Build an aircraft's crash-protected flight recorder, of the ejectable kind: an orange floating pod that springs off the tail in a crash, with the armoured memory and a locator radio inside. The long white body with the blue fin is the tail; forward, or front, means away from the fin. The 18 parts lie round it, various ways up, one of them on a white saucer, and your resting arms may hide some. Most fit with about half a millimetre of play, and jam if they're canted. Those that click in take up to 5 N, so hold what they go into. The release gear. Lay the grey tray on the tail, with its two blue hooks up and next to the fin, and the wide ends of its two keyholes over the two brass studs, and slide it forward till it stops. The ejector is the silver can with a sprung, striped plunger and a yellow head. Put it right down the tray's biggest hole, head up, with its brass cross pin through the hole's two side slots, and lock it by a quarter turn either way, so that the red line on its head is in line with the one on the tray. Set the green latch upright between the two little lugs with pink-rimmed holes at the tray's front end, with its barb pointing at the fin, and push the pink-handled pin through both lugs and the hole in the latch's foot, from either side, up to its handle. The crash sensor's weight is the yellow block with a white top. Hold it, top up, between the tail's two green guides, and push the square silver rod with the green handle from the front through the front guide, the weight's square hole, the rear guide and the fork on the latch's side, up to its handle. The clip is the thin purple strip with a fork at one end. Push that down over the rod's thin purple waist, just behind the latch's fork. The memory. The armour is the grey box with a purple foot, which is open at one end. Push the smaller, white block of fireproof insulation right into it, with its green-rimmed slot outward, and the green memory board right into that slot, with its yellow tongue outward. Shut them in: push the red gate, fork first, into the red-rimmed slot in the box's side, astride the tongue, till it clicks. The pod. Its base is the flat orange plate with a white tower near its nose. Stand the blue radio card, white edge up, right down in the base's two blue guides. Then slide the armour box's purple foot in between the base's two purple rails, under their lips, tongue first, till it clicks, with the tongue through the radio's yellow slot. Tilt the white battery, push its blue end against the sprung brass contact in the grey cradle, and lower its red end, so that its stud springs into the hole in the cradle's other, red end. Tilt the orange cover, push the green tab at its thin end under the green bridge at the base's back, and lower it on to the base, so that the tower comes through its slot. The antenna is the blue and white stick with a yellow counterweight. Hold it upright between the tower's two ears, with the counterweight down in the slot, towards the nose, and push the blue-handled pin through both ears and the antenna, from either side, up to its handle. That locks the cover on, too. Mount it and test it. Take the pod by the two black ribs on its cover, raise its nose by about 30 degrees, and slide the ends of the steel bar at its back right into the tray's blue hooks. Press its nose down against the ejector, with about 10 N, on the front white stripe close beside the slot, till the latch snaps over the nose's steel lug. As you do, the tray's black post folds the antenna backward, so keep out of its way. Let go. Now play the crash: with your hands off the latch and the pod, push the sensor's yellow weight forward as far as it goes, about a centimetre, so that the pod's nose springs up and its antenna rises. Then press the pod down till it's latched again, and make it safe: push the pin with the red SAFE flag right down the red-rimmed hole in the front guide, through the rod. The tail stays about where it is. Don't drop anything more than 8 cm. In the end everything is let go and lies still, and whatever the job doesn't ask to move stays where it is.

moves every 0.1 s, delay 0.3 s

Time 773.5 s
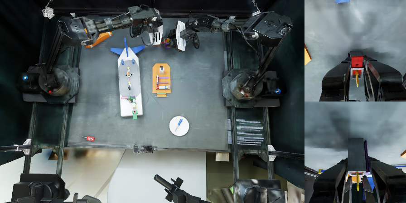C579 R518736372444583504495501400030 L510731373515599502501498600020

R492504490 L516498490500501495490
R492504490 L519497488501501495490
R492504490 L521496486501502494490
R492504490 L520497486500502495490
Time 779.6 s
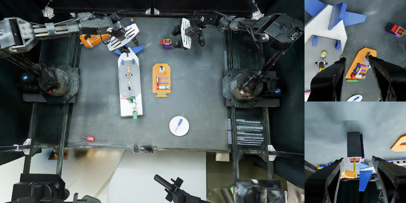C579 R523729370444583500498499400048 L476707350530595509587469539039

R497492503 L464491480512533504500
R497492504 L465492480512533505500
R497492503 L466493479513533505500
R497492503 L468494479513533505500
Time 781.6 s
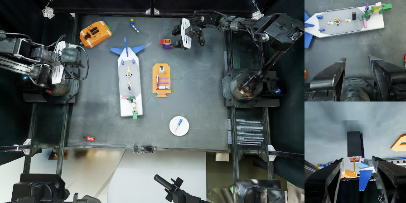C579 R522729370444583500498499400048 L431678310550587498496500400039

R498493503 L504511504502499505500
R497492504 L504511504502499506500
R498492503 L504511503502499505500
R498493503 L504511503502499505500
R497492504 L504511504502499505500
R498492504 L505511504502499505500
R498493503 L505511503502499505500
R497492504 L504512503502499506500
R497492504 L505511503502499505500
R498493503 L504511504502499505500
R498493503 L505511504502499505500
R497492504 L505511503502499505500
R498492503 L505511503502499505500
R498493503 L504511503502499505500
R497492504 L504511503502499505500
R498492504 L504511503502499505500
R498493503 L505512503502499506500
R498493503 L505512504502499506500
R497492504 L504511504502499505500
R498492503 L504511503501499505500
R498493503 L505512503502499506500
R497492504 L505512504502499506500
R498492504 L505511504502499505500
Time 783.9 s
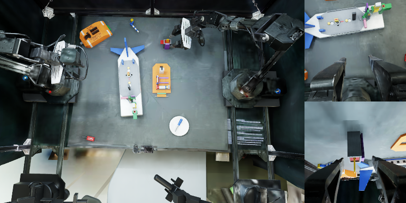C579 R523729370444583500498499400048 L431678310550587498495500400039

R498493503 L505511504502499505500
R497492504 L504512504502499506500
R496495504 L505512504502499506500
R494498504 L505512504502499506500
R491503504502500500500 L505511504502499505500
R489509504 L505511504502499505500
R487509504 L505512504502499505500
R488508502 L505512504502499505500
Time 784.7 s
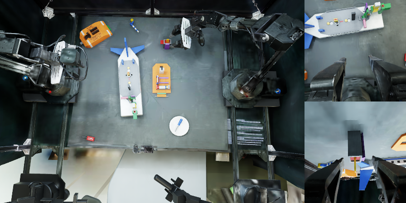C579 R522729371443582501497499400048 L431678310550587497495500400039

R490505502 L505511504502498505500
R491505502 L504511504502498506500
R491504503 L504512504502499506500
R491504503 L504512504502499506500
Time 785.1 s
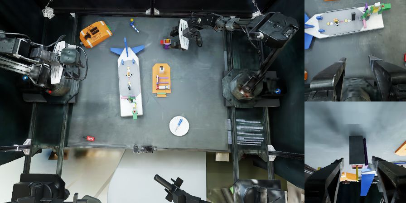C579 R520733371444583501497500400048 L431678310550586497495500400039

R491502502 L505512504502499506500
R492501502 L505512504502499506500
R492499502 L505511504502499505500
R494498501 L505511504502499505500
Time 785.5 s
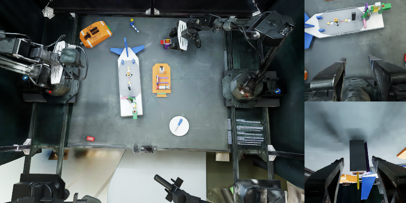C579 R520736371444583501497500400048 L431678310550587497495500400039

R494497501 L505512504502499506500
R494496502 L505512504502499506500
R494496501 L505511504502499505500
R494496501 L505511504502499505500
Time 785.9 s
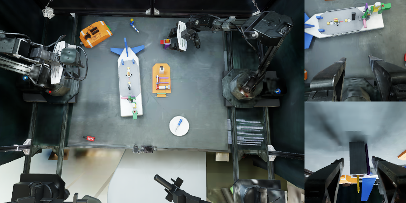C579 R519737371444583501497500400048 L431678310550587497495500400039

R494496501 L505512504502499505500
R494496501 L505512504502499505500
R495497501 L505511504502498505500
R497498501 L504511504502498506500
L504512504502499506500
L504512504502499506500
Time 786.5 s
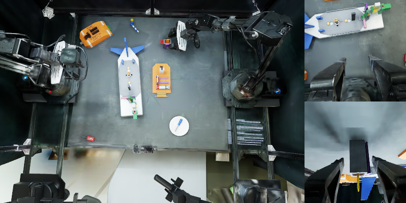C579 R518736371444583502497500400048 L431678310550586497495500400039

L505512504502499506500
L505512504502499506500
L505511504502499505500
L505511504502499505500
L505512504502499506500
L505512504502499506500
L505511504502499505500
L505511504502499505500
L505512504502499505500
L505512504502499505500
L505511504502498505500
L504511504502498506500
L504512504502499506500
L504512504502499506500
L505512504502499506500
L505512504502499506500
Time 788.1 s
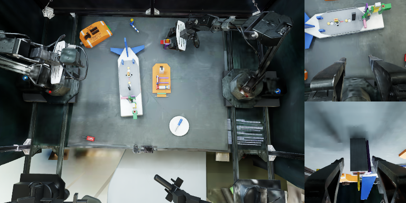C579 R518736372444583502498501400048 L431678310550587497495500400039

L505511504502499505500
L505511504502499505500
L505512504502499506500
L505512504502499506500
L505511504502499505500
R501503499498500499500 L505511504502499505500
R501506498 L505512504502499505500
R501506498 L505512504502499505500
R500503500 L505511504502498505500
L504512504502498506500
L504512504502499506500
L504512504502499506500
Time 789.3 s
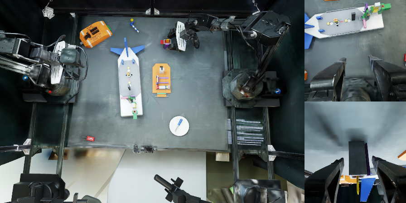C579 R518737371444583500498499400048 L431678310550586497495500400039

L504512504502499506500
L504512504502499506500
L505512504502499506500
L505512504502499506500
L505511504502499505500
L505511504502499505500
L505512504502499505500
L505512504502499505500
L505511504502498505500
L504511504502498506500
L504512504502499506500
L504512504502499506500
L505512504502499506500
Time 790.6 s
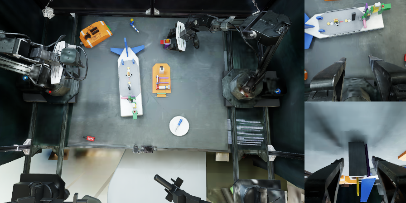C579 R518738371444583500498499400048 L431678310550586497495500400039

L505512504502499506500
L505511504502499505500
L505511504502499505500
L505512504502499506500
L505512504502499506500
L505511504502499505500
L505511504502499505500
L505512504502499505500
L505512504502499505500
L505511504502498505500
R500500500499500499460 L504511504502498506500
R500500499499500499460 L504512504502499506500
R500500499499500500466 L504512504502499506500
R500500500500500500471 L505512504502499506500
R500500500500500500471 L505512504502499506500
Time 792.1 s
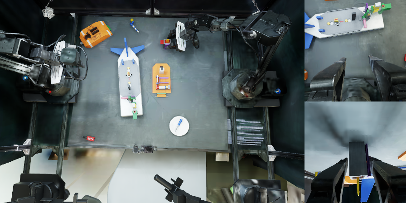C579 R518737371445583500498499400033 L431678310550587497495500400039

R500501500500500500471 L505511504502499505500
L505511504502499505500
L505512504502499506500
L505512504502499506500
L505511504502499505500
L505511504502499505500
L505512504502499505500
L505512504502499505500
L505511504502498505500
L504511504502498506500
L504512504502499506500
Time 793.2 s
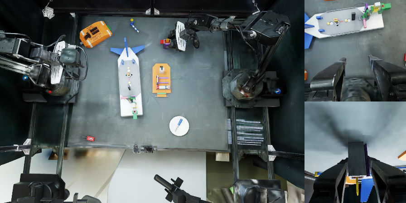C579 R518737371444583500498499400030 L431678310550587497495500400039

L504512504502499506500
L505512504502499506500
L505512504502499506500
L505511504502499505500
L505511504502499505500
L505512504502499506500
L505512504502499506500
L505511504502499505500
L505511504502499505500
L505512504502499505500
L505512504502499505500
L505511504502498505500
L504511504502498506500
L504511504502499506500
L504512504502499506500
L505512504502499505500
L505512504502499505500
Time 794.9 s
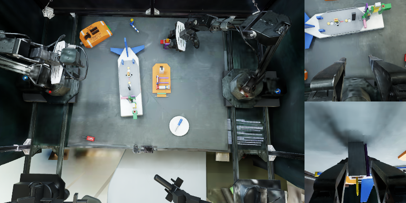C579 R518737371444583500498499400030 L431678310550587497495500400039

R500497499 L505511504502499505500
R501494500 L505511504502499506500
R503485496 L504512504502499506500
R506476492500499500490 L505511504502499505500
R517475476500495499490 L505512504502499505500
R527480462500492498490 L505512504502499505500
R534486449500489498490 L505511504502499505500
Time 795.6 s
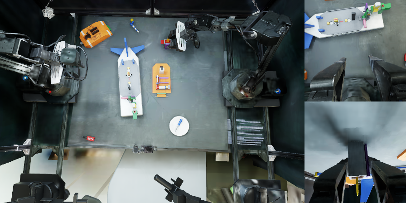C579 R519736370445584500498498400030 L431678310550587497495500400039

R537491442500487498490 L504511504502499506500
R537493438501485499490 L504511504502499506500
R537494437500484500490 L504512504502499505500
R536494436500483501490 L505511505502498505500
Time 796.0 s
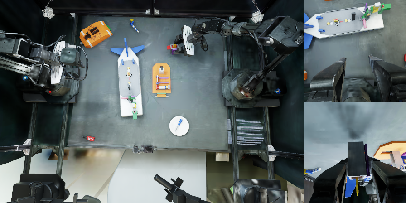C579 R528731358448585494508498400030 L431678310550586497495500400039

R535494436500482501490 L505511504502499505500
R531498440500483502490 L505511504502499505500
R528501445499483502490 L505511504502499505500
R520509462499489501490 L505511504502499505500
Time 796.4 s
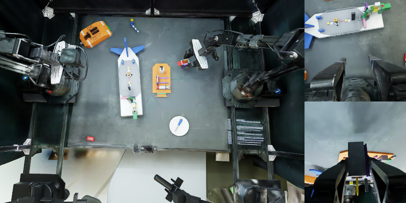C579 R541729336450585485527499404030 L431678310550587497495500400039

R513515477499493501490 L505511504502499505500
R507514489 L505511504502499505500
R504512494 L505511504502499505500
R503508495498501498490 L504509504502498504500
